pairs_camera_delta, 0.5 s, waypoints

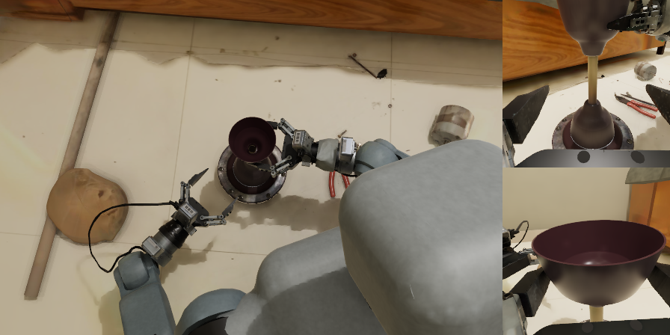R -3 -57 1124, -98 -15 15, 18 -95 24, 94. L -68 36 1161, 67 -71 19, 74 65 -18, 101. Camera 1364, 0 -25 -97

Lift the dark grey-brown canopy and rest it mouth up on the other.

R: position x=+0 y=+12 z=+46 rotation rx=+0.1 ry=+0.1 rz=+0.0 grip=-16 | L: position x=+0 y=+0 z=+0
